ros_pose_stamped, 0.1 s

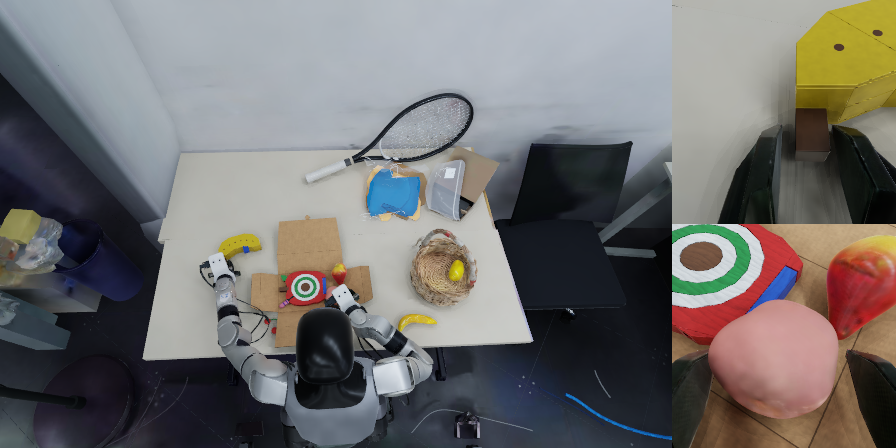R 281 -22 30, 71 41 -57, 52 -86 2, 69. L 431 353 12, 82 25 -52, 29 -96 0, 26. Camera -118 -13 1174, 50 -2 -86, -5 -100 -1
right_pose: {position: {x: 0.2806, y: -0.0215, z: 0.0297}, orientation: {x: -0.851, y: -0.243, z: -0.451, w: 0.115}}
right_gripper: {position: 0.0688}
left_pose: {position: {x: 0.4310, y: 0.3533, z: 0.0116}, orientation: {x: -0.862, y: -0.128, z: -0.485, w: 0.074}}
left_gripper: {position: 0.0262}

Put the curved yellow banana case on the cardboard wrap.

right_pose: {position: {x: 0.2806, y: -0.0217, z: 0.0296}, orientation: {x: -0.851, y: -0.243, z: -0.451, w: 0.114}}
right_gripper: {position: 0.0693}
left_pose: {position: {x: 0.4318, y: 0.3515, z: 0.0117}, orientation: {x: -0.861, y: -0.127, z: -0.488, w: 0.072}}
left_gripper: {position: 0.0000}
